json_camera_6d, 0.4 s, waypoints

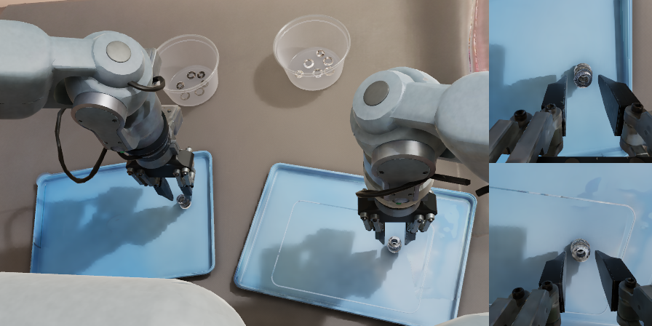R 201 102 873, 17 50 85, 98 0 -20, 27. L -96 49 968, 18 50 85, 98 0 -21, 28. Camera 860, -18 -50 -85
{"right": {"position": [0.201, 0.102, 0.873], "rotation": [0.105, -0.866, 0.489, 0.979, 0.004, -0.204], "gripper": 0.027}, "left": {"position": [-0.096, 0.049, 0.968], "rotation": [0.101, -0.868, 0.486, 0.979, -0.002, -0.206], "gripper": 0.028}}

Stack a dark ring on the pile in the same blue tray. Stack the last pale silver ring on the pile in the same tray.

{"right": {"position": [0.205, 0.090, 0.846], "rotation": [0.106, -0.865, 0.491, 0.979, 0.004, -0.204], "gripper": 0.044}, "left": {"position": [-0.111, 0.037, 0.945], "rotation": [0.102, -0.866, 0.489, 0.979, 0.000, -0.204], "gripper": 0.045}}
